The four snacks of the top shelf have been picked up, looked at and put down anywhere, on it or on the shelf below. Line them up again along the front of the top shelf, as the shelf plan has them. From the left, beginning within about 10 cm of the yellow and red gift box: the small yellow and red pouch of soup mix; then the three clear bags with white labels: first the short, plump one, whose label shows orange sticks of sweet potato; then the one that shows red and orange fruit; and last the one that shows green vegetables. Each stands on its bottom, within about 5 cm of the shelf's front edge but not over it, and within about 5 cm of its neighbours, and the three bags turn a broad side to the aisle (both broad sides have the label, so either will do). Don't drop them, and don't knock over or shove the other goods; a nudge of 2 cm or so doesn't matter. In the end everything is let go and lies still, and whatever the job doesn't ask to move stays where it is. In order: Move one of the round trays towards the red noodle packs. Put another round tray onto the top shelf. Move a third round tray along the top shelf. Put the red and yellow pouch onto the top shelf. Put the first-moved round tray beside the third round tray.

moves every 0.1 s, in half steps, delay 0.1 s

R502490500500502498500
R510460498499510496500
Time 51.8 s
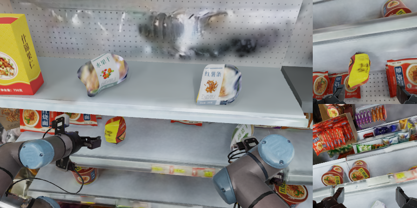C537 R579680393513588545405498532088 L435677439522553582404498527088

R521416495500520490500
R533362492501534485500
R540310488503548479500
R543264483510560475500
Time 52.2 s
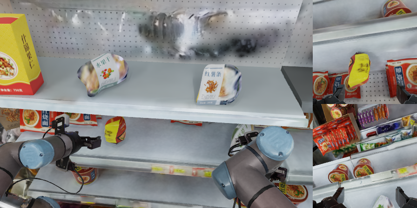C537 R582669392521588543409502541088 L435677439522553582404498527088

R539228476518568471500
R530280478517554475500
R522268472523556476500
R512262466529558475500
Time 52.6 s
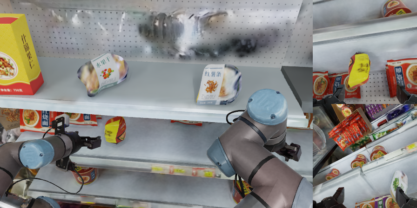C537 R586640389541582540423508563088 L435677439522553582404498527088

R505250460535560475500
R499254455539558474500
R494284456538550478500
R493334463531538484500
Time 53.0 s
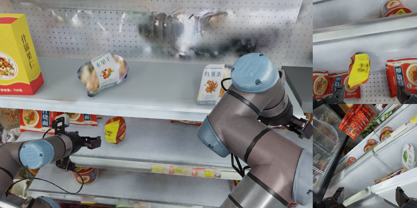C537 R587611385559571538441505581088 L435677439522553582404498527088

R494392475522524489500
R496436484513514495500
R498468492507508496500
R499484496
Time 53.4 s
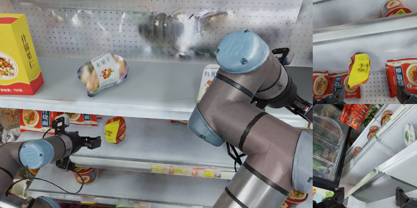C537 R587598382566565538450500586088 L435677439522553582404498527088

R500492498
R500496500
hold
hold
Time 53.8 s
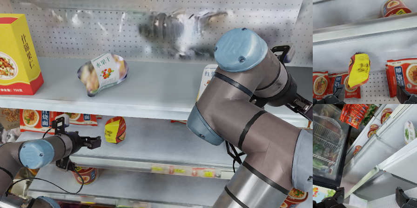C537 R586597381567564538451500587088 L435677439522553582404498527088

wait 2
L501498498
L507490494494502501500
L517478486486504503500
L531462476477506508500
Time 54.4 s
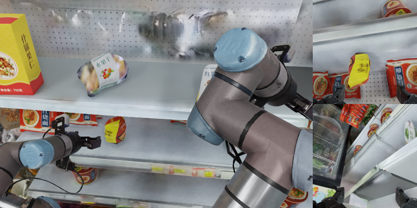C537 R586597382567564538451500587088 L435676438522554581404498527088

L549446465467510508500
L572430456459516508500
L598414447452522507500
L628398442448530504500
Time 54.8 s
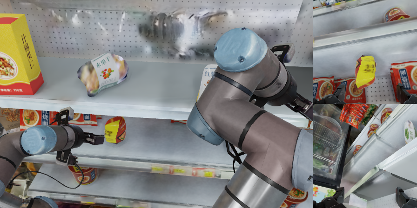C537 R586597382567564538450500587088 L441670434523566571405499532088

L659382443446538499500
L689366448447544492500
L714354459451552485500
L670384473464542486500
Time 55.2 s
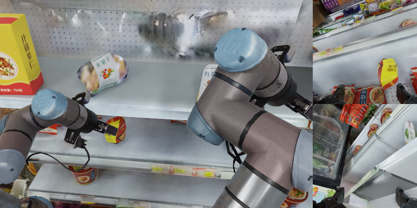C537 R586597382567564538451500587088 L461655427533580550411508546088

L684378486469546481500
L692372503472548476500
L712358517476554469500
L669386519481544474500
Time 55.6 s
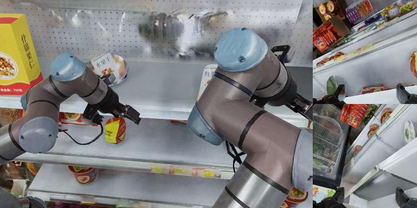C537 R586597382567564538451500587088 L484640425548583530423522560088

L670382533486546468500
L666382546492548465500
L665376561495550460500
L657378571500550459500
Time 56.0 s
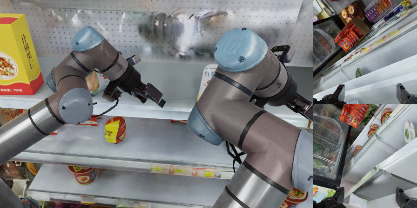C537 R586597382567564538451500587088 L505626429563576514440536572088

L638388576502546458500
L614404573505542462500
L587424563507534468500
L559444549507524476500
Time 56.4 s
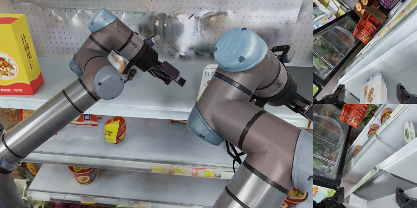C537 R586597382567564538451500587088 L521613438576565501462543582088

L537464532504516485500
L519480520504508491500
L511490512501504496500
L506494507
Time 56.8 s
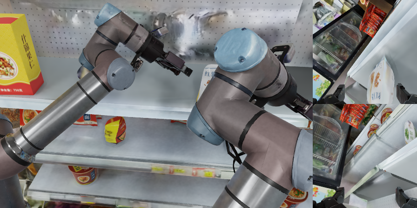C537 R586597382567564538451500587088 L525609441580560498470544584088

L503496503
hold
hold
hold
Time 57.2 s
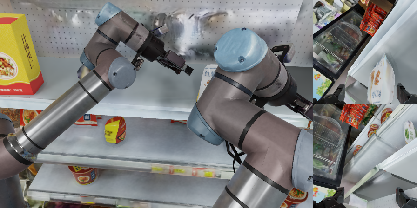C537 R586597382567564538451500587088 L526608442580559497470544585088

hold
L536514520506506499500
L613546567517518494500
L685586610528530489500
L668580601526526490500
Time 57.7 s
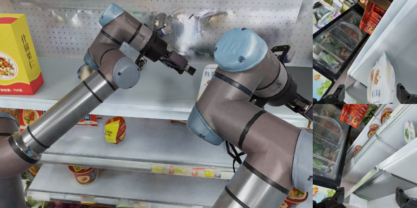C537 R586597382567564538451500587088 L533611446581559496474541587088

L661586597524526488500
L608562564517518492500
L568542541511512495500
L536524522505506497500
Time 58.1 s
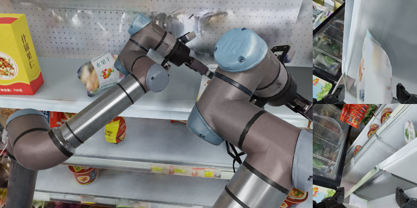C537 R586597382567564538451500587088 L551621457583556493485534593088

L519512510
L509504504
L505502503
hold
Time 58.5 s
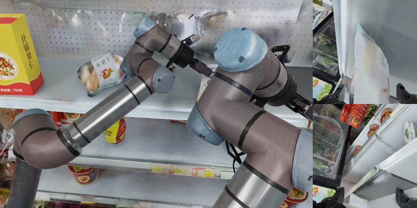C537 R586597382567564538451500587088 L553622458583555493486533593088

hold
hold
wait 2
L498498499500500500460
L498498499500500500460
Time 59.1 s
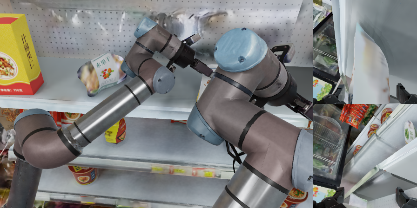C537 R586597382567564538451500587088 L553622458583555493486533593088

L498498499500500500460
hold
L498500499500500500460
L500500500500500500460
